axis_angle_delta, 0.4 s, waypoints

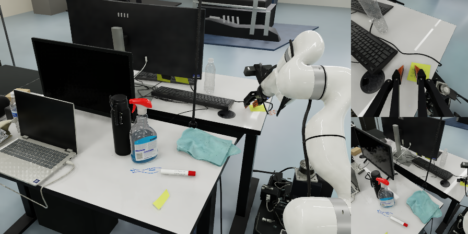R 465 -806 19, 46 -51 -73, -74 -67 0, 42. Camera 62 712 803, 43 -76 -49, -87 -49 0

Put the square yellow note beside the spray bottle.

position: 0.0 -0.1 0.0; rotation: -0.68 -0.72 0.13 0.2; gripper: 0.0
